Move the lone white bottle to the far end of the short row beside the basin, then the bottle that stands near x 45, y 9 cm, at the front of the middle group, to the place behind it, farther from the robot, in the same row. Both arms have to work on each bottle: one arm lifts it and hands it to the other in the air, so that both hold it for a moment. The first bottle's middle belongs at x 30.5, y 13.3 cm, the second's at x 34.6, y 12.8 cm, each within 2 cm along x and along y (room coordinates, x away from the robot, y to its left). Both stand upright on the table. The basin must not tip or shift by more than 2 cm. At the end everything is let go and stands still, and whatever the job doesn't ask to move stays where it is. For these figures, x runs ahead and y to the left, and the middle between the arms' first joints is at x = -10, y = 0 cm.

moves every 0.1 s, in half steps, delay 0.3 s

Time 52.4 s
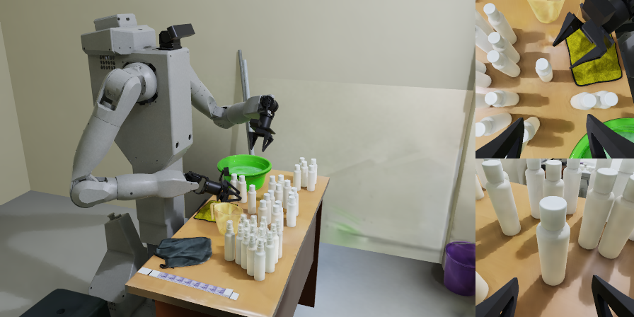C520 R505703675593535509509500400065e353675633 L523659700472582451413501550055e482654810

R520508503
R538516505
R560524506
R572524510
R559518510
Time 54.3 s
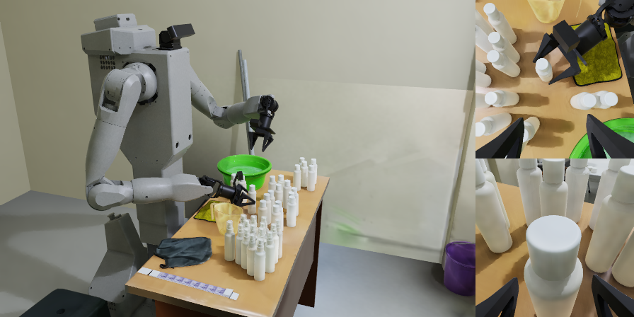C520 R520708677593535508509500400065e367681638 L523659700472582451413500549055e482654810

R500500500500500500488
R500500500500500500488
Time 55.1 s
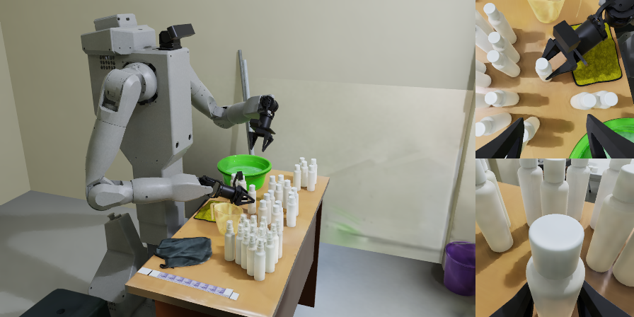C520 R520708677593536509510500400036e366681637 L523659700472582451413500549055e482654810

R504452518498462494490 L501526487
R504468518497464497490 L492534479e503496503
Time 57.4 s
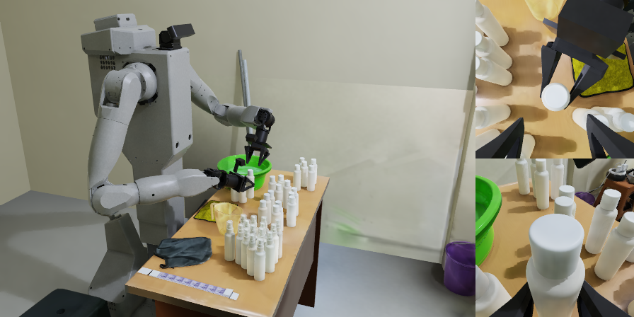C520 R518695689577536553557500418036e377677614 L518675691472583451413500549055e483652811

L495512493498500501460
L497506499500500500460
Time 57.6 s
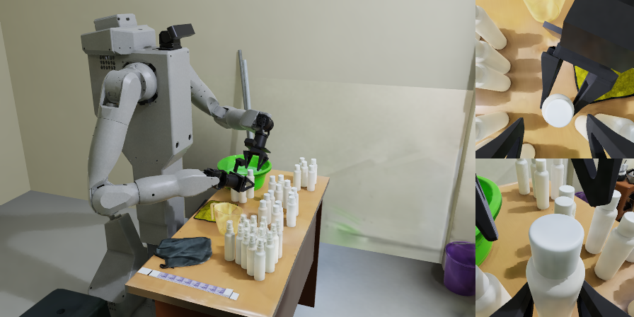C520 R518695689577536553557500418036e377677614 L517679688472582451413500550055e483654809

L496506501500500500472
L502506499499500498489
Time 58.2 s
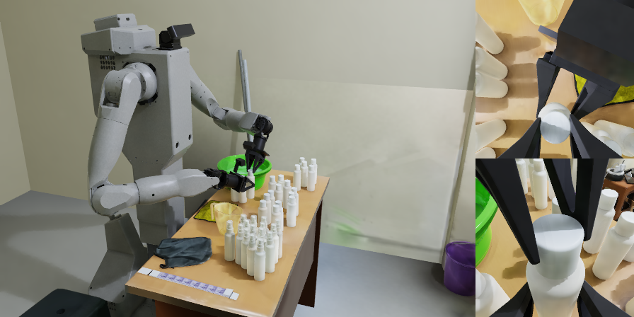C520 R518695688578536552556499417036e377676614 L516680687471582451414500550024e482655808

hold
hold
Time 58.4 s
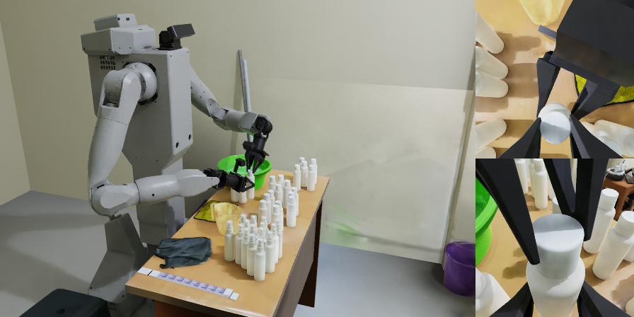C520 R518695688577536552556499417036e377676614 L516680687472582451413500550024e482655808

R499500503500500500525
R501500502500500500525
R500502500500500500518
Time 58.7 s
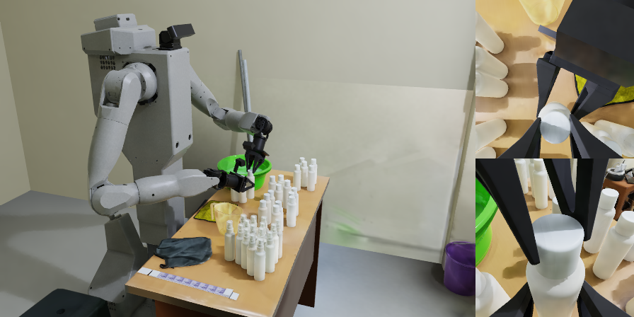C520 R518695688577536552556499417036e377676614 L516680687472582451413500550024e482655808

R502506495 L489496500500504504490
R501504497 L489496498
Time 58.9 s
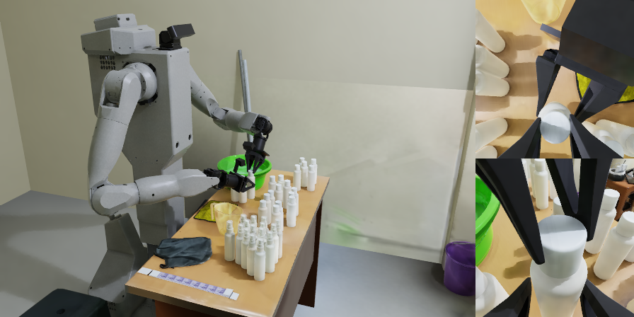C520 R518694689577535553557500418057e377676614 L518681687475583451413503549024e482655808

R501504497 L495496498
R501504497
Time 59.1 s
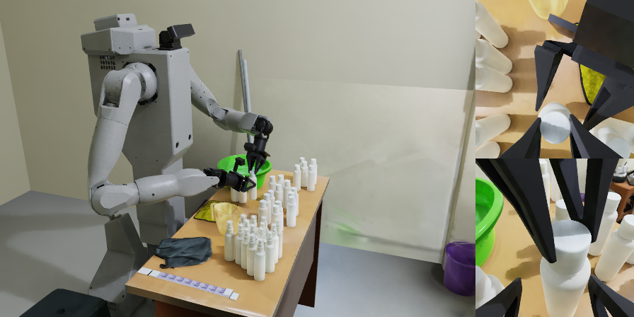C520 R518694689577535553557500418059e377676614 L518681687474583451413502549024e482655808

R483496487 L502498510
R465486475 L504498522
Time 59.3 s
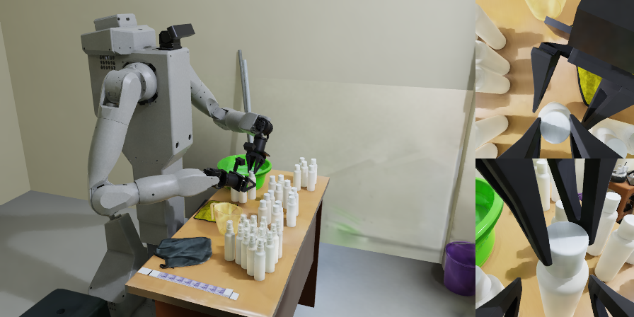C520 R518694689577535553557500418059e377676614 L517681687473583451413501549024e482655808

R448478468 L508506546
R443482455 L512518568
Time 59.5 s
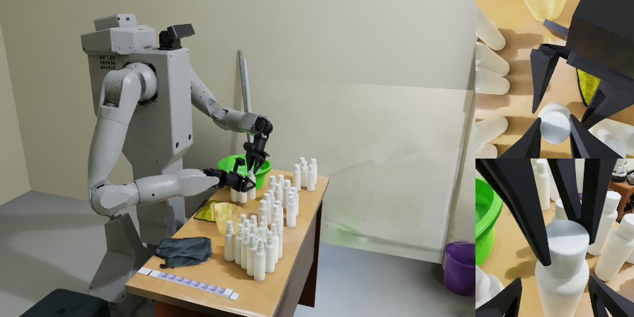C520 R518694689577535553557500418059e376676613 L517681687472583451413501550024e482655809

R453486464 L506544562
R464488477 L498564548
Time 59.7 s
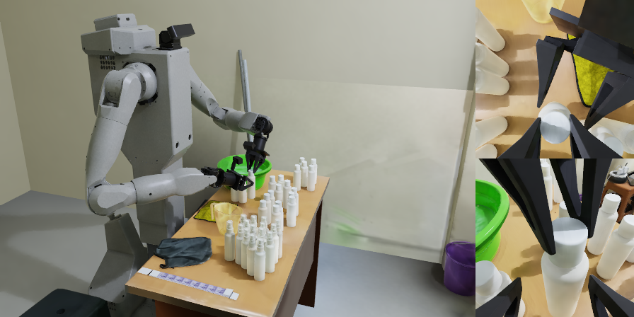C520 R513691687577535554557501418059e372674611 L517680690472582450414501550024e481654811

R481494488 L492560524
R494496496 L490550514
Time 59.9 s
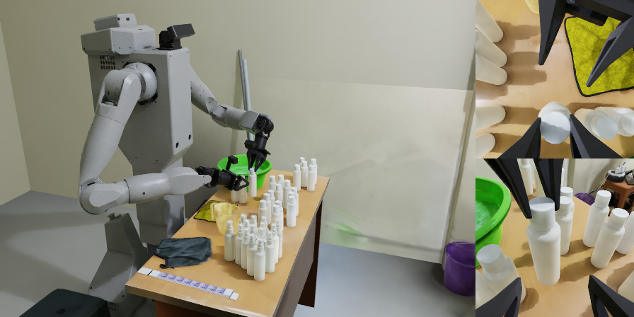C520 R508690682577535553557500418059e368671607 L519683697473583450413502550024e478652815

L496532506
L501520504
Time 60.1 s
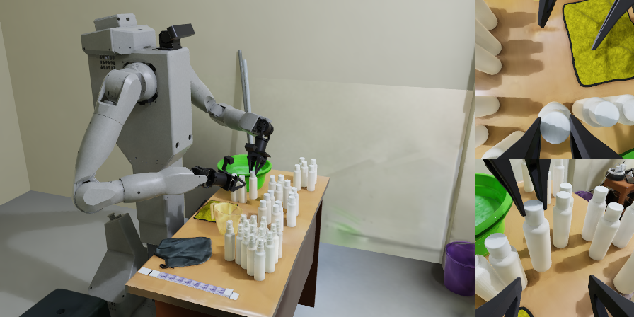C520 R505690681577536553557500418059e366670605 L518689699473582451413501550024e476652818

L504508500
L503504501
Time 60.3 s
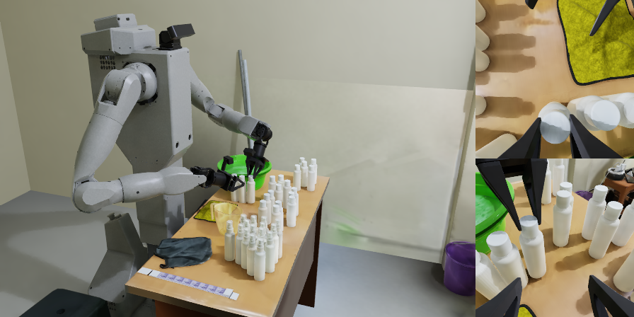C520 R505689681576536553557500418059e365669605 L516694700471582451414499550024e474653818

L504504500
L504504500
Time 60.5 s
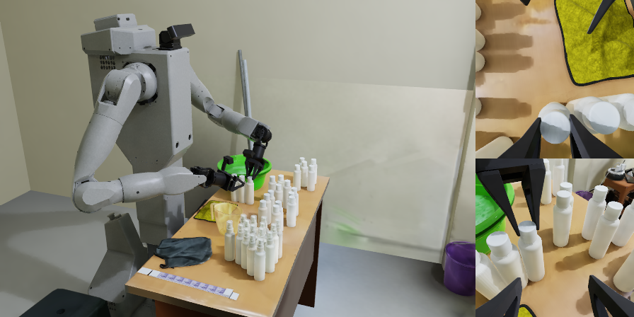C520 R505689681577536553557500418059e365669605 L516694700471582451414499550024e474653818

L504504500
L505504502
L505502502
L504502500
L503502501
L503502501
L503502501
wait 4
L503502501500498500516
L503502501500498500516
L498500501501500502512
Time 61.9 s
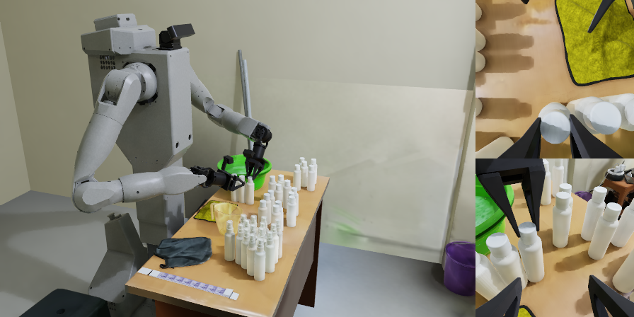C520 R505689681577536553557500418059e365669605 L516694700471582451414500550024e474653818

L490494497
L493494498
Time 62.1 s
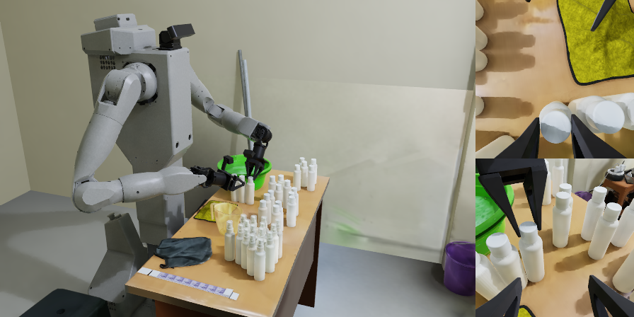C520 R505689681577536553557500418059e365669605 L518695700474583451413502549037e474653818

L493496498
L496498500
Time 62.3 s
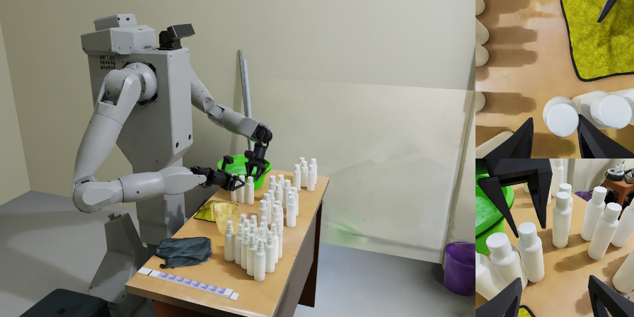C520 R505689681577536553557500418059e365669605 L518695701473583451413501549039e474653818

R515510499500510500494 L505482507
R529518498500520500494 L512464515
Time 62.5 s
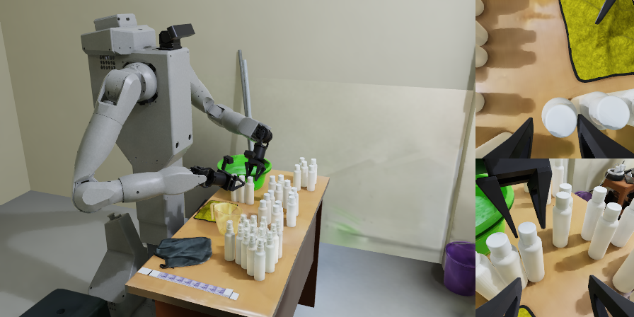C520 R505689681577536553557500418059e365669605 L517694700472583451413500550039e474653818

R546530504501532502500 L527434516499500498521
R555536505501540502500 L543414514499500498521
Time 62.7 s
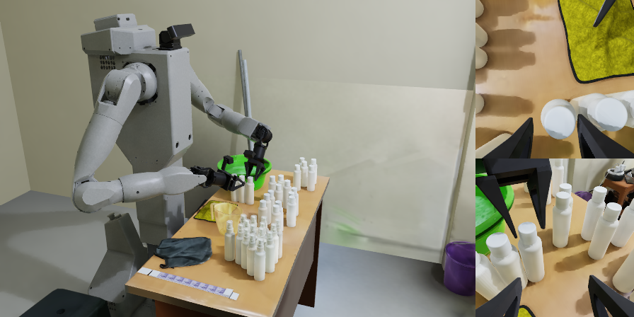C520 R506689680578536552556500417058e365670606 L517694700472583451413500550039e474653818

R559536510503540501500 L550402497499500496511
R539524513503524501500 L533440492
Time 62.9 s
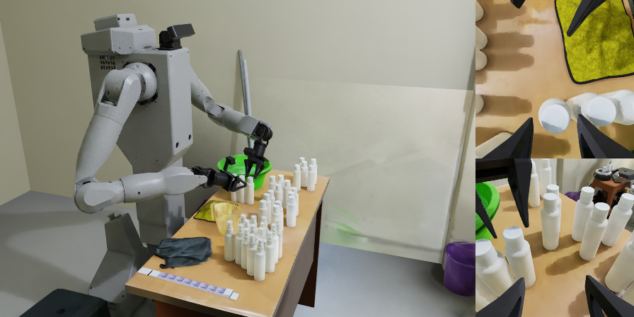C520 R510690679582535545548499412053e366672610 L517690701470582451413499550043e475652819

R540524509502524499500 L531440484
R528516500500518500500 L516462490
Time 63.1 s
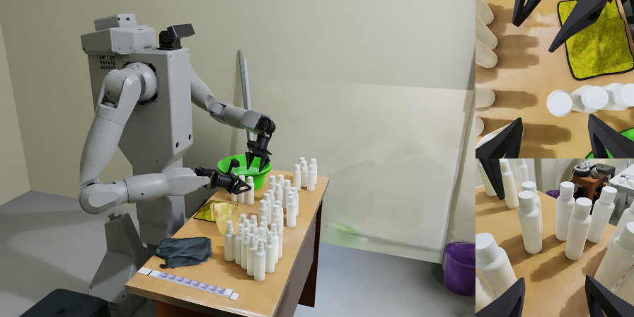C520 R517695678589535528531499405053e368677622 L523679703471582451413499550058e479649819

R540528500501522502500 L520452480
R556526507500530500500 L532438471e553476476
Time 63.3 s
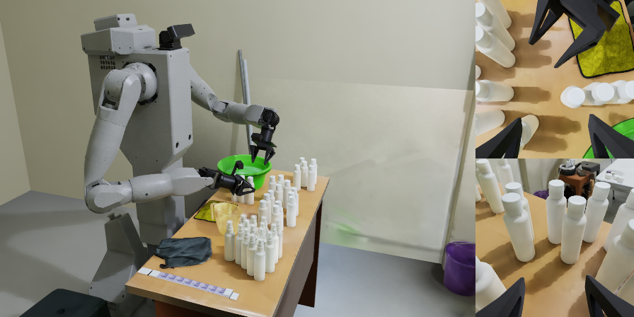C520 R520696680591535522524500403053e369680629 L526673702472583451413501550058e483647818

R562528505500530500500 L535434468e557470477
R558516513504522499500 L535438474
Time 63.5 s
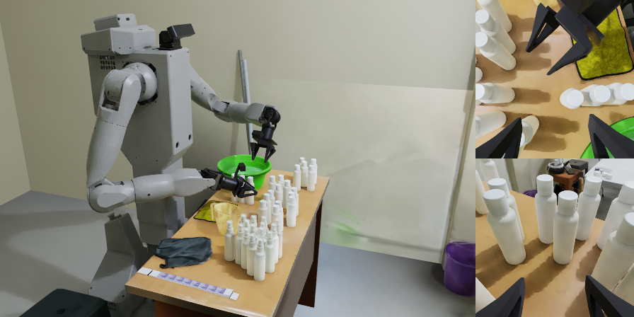C520 R523699679592536515516500401053e371681635 L527670700471582451413499550058e485647816

R535502508501510497500 L525464487
R514498503 L509488495
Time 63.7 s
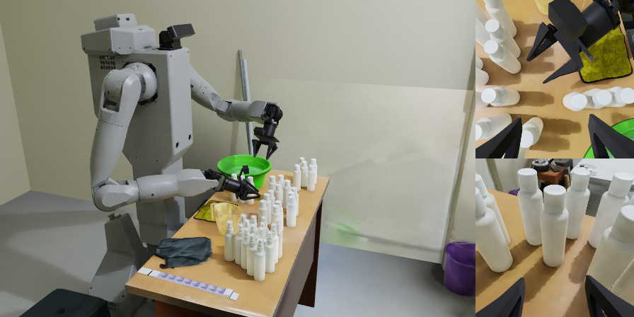C520 R527703678593537506506500400053e374683640 L528666698471582451414499550058e489646814

Re499500509
Re498500507 L498504501
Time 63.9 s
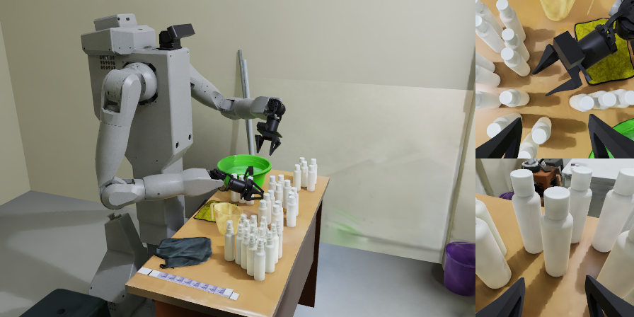C520 R532704680593536501500502400053e378684647 L532660696472582451413501550058e493643812

hold
hold
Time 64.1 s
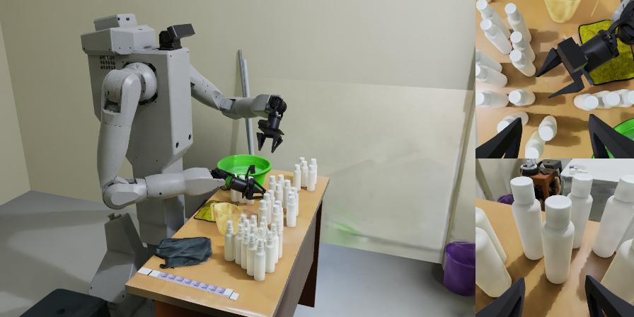C520 R534703680594535500500501400053e379684648 L533658695473582450413502550058e494643812

hold
hold
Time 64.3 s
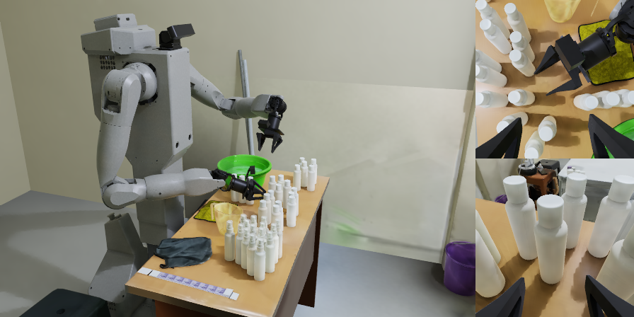C520 R534703678594535499499500400053e378684648 L533658695473582450413502550058e494643812

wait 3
R520508503
R540514504
R562520505
R576514504
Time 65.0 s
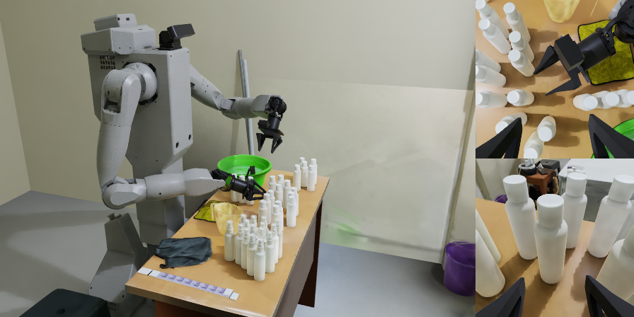C520 R534705679593536499499500400053e380684649 L533659695473582450413501550058e494643812

R563508502
R543506501
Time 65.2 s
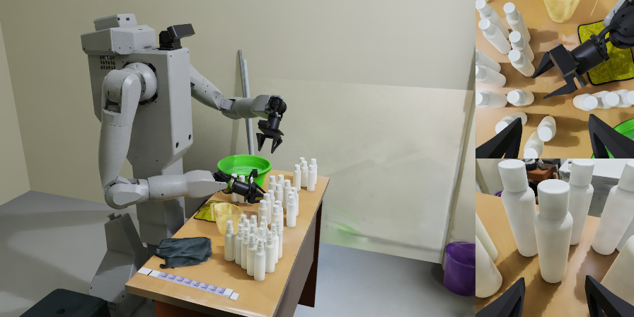C520 R537708679593537499499500400053e382685649 L533659695473582450413501550058e494643812

R522498501
R507500502
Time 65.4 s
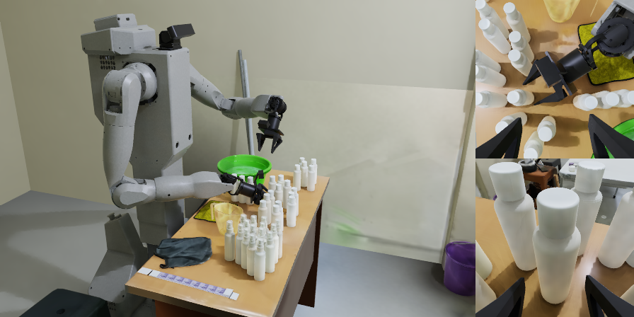C520 R546710680593536499499499400053e390685651 L533659695473582450413501550058e494643812

hold
hold
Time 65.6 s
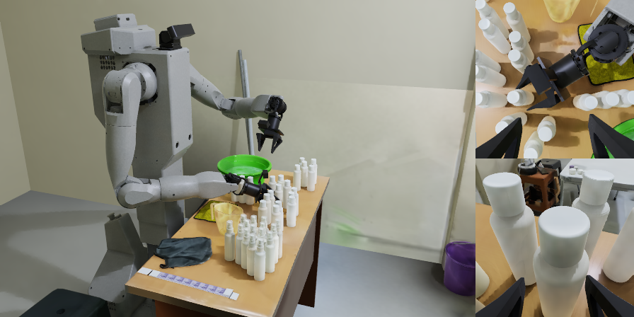C520 R549709680594535499500500400053e392685652 L533659695473582450413501550058e494643812

R501500497500500500470
R499500498500500500470
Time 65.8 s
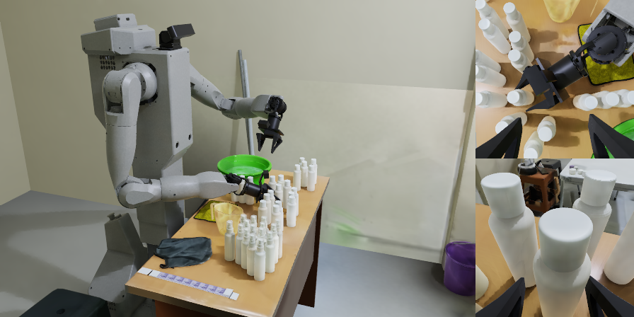C520 R549709680594535499500500400053e393685652 L533659695473582450413501550058e494643812

R500500500500500500484
R500500500501500502489
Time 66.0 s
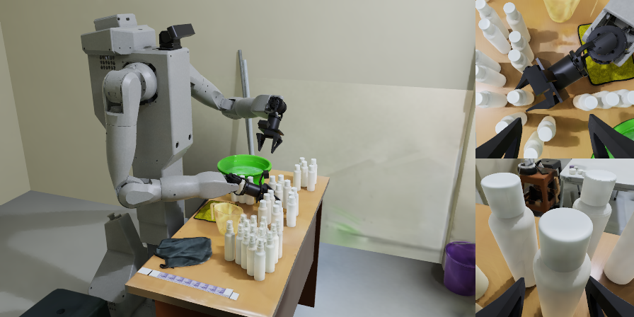C520 R549709680594535499499500400040e393685652 L533659695473582450413501550058e494643812

R500500500500500500489
R500500500500500500489
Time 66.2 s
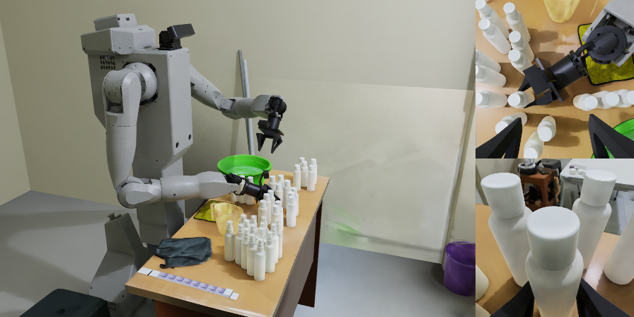C520 R549709680594535499500500400035e393685652 L533659695473582450413501550058e494643812

R497488499
R494478500
R470452505502488499490
R448432510501476497490 Le510480511
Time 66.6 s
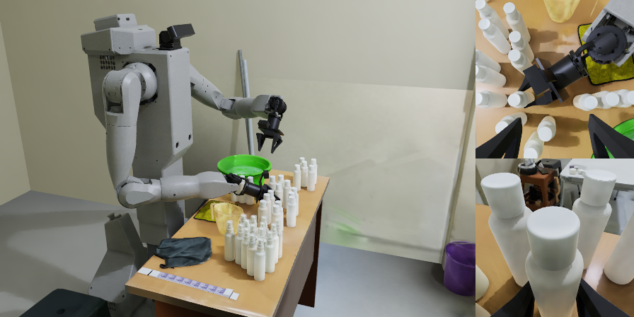C520 R548709680593536500500500400035e393685652 L533659695473582450413501550058e494643812

R437442502499466498490 L498510494e510480511
R438466499497464499490 L498516494
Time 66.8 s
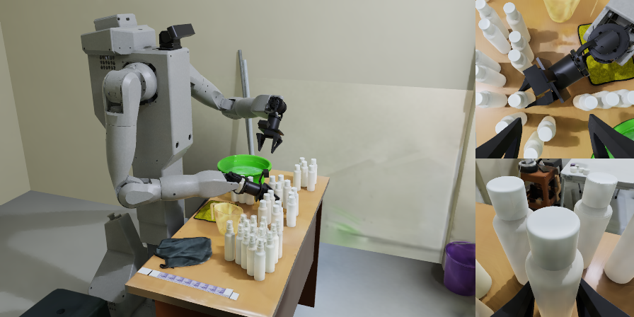C520 R547707681593536501501501400035e392685651 L533659695473582450413501550058e494643812

R444482497496462500490 L503518486
R451486499497462499490 L494528479
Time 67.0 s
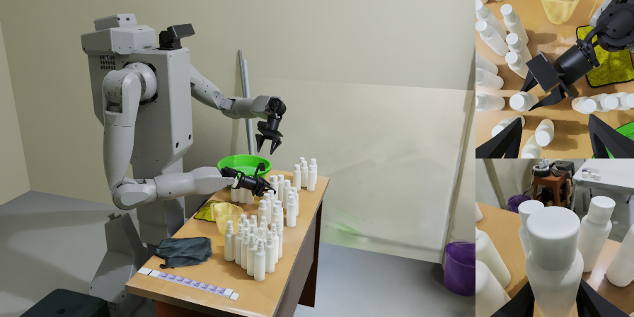C520 R542699683593535511511502401035e388685645 L531661694471582451414499551058e494642812

R461488499497462499490 L488536474
R472486493497466497490 L486536473
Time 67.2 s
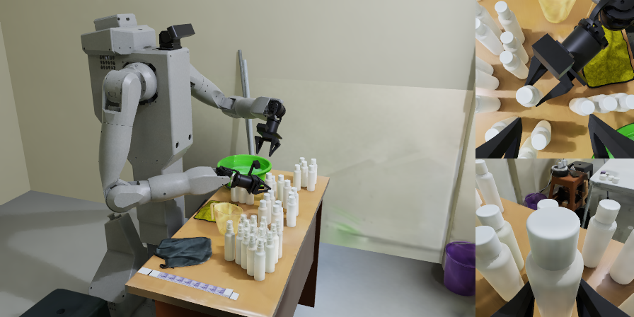C520 R534697684589536527528501404035e383683634 L531663694472582451413500550058e494642812

R482486492499472496490 L491530480
R487488494499476496490 L493524486
